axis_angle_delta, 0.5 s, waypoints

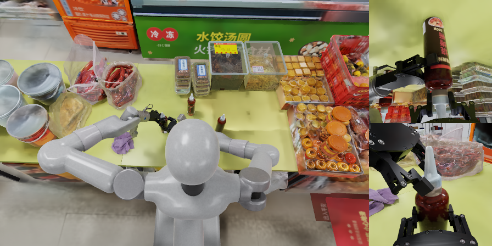R 448 159 111, 46 88 -9, 88 -47 0, 49. L 445 168 178, 43 -52 -74, 77 64 0, 26. Camera -186 31 1258, 48 1 -88, 3 -100 1

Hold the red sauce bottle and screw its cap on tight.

right position: 0.0 0.0 0.0; rotation: -0.21 0.07 -0.97 0.1; gripper: 3.3
left position: 0.1 0.0 -0.2; rotation: 0.00 0.02 -1.00 19.6; gripper: 1.0
